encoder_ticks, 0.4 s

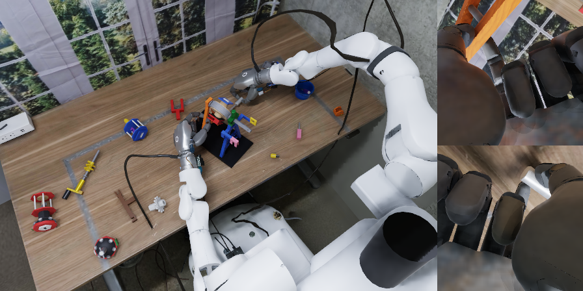R joints 41 -37 -154 -70 18 15 -17, 633 -238 25, 4 0 -100, -98 -20 -4, 11, tips -53 -144 231, -53 -164 233, -24 -130 145, -1 -129 144, 15 -131 138. L joints 55 8 19 -80 24 -20 10, 571 -33 132, 27 -93 -26, 96 27 1, 10, tips -51 159 218, -51 177 218, -26 152 124, -7 162 127, 13 158 114. Camera -15 290 1093, 42 -27 -87, -54 -84 0
2517,1624,299,1255,2256,2213,1850,11,-53,-144,231,-53,-164,233,-24,-130,145,-1,-129,144,15,-131,138,2679,2144,2267,1140,2319,1816,2157,10,-51,159,218,-51,177,218,-26,152,124,-7,162,127,13,158,114

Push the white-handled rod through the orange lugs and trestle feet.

2528,1627,299,1219,2261,2184,1848,0,-53,-144,232,-53,-164,233,-24,-130,145,-1,-129,144,15,-132,138,2679,2144,2267,1139,2319,1816,2157,0,-51,158,218,-51,177,218,-26,152,124,-7,162,127,13,158,114
